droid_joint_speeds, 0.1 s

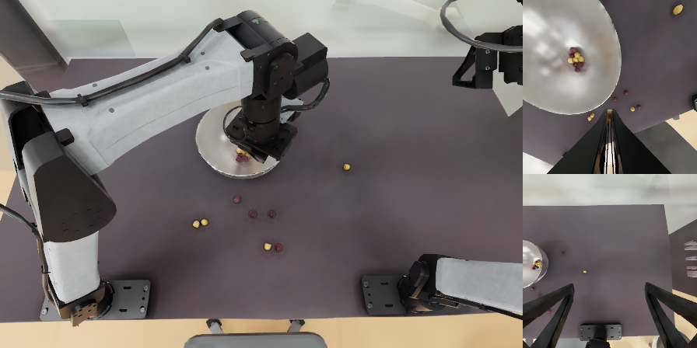R joints -14 78 99 -84 -6 -12, 279 -357 310, 47 0 -88, 0 -100 0, 98. L joints -53 119 115 -85 0 -21, 238 -12 154, 2 -2 -100, -53 -85 1, 7. Camera -33 -2 617, 45 -2 -89, -2 -100 1

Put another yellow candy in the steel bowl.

[0.00, 0.00, 0.00, 0.00, 0.00, 0.00, 0.00, 0.25, 0.07, -0.15, 0.18, -0.01, 0.27, 0.93]
